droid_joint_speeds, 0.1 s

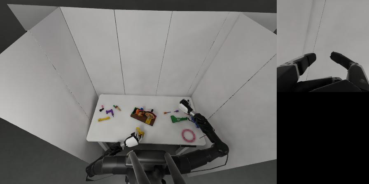R joints -32 -76 44 1 -110 2 -19, 549 -414 303, 89 -45 3, 44 86 -27, 25, tips -8 127 176, -6 173 177, -9 119 109, -35 125 113, -59 129 105. L joints 8 38 -45 -26 111 0 35, 270 30 125, 78 -49 -40, -22 -80 56, 20, tips 7 129 179, 7 172 178, 12 121 112, 39 124 115, 64 129 106. Camera -107 55 1200, 64 -1 -77, 1 -100 1

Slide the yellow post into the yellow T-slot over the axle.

[0.00, 0.00, 0.00, 0.00, 0.00, 0.00, 0.00, 0.72, 0.000, 0.000, 0.000, 0.000, 0.000, 0.000, 0.000, 0.000, 0.000, 0.000, 0.000, 0.000, 0.000, 0.000, 0.000, -0.42, -0.18, -0.10, 0.49, 0.60, -0.06, 0.19, 1.00, 0.000, 0.000, 0.000, 0.000, 0.000, 0.000, 0.000, 0.000, 0.000, 0.000, 0.000, 0.000, 0.000, 0.000, 0.000]
